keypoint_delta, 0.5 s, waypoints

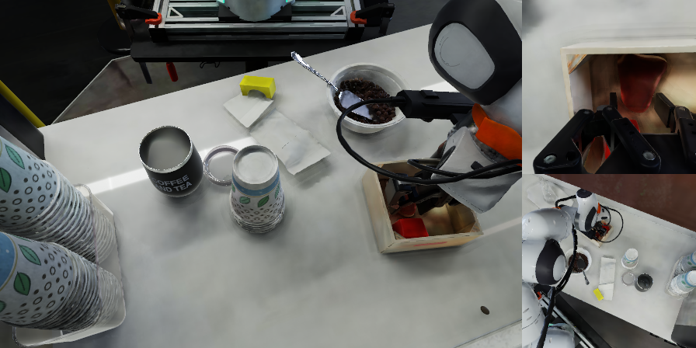R 232 514 203, -15 99 -1, 99 15 5, 44. Camera 532, -1 89 46, 100 2 0

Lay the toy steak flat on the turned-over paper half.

R499501503509502501500498501
